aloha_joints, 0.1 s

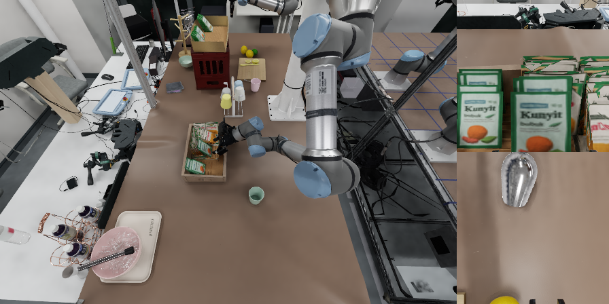R joints 99 -97 110 -107 130 -6, 413 -851 299, 4 -8 -100, -7 -99 8, 24. L joints -28 -84 -105 -140 -62 -68, 498 441 100, 75 0 -66, 0 -100 -1, 88. Camera 382 1113 1013, 2 -57 -82, -100 -3 -1
[-0.486, -1.463, -1.836, -2.447, -1.084, -1.195, 1.00, 1.733, -1.698, 1.915, -1.869, 2.263, -0.112, 0.27]

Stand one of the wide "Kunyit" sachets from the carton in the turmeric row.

[-0.513, -1.499, -1.781, -2.475, -1.115, -1.184, 1.00, 1.760, -1.674, 1.934, -1.931, 2.260, -0.147, 0.28]
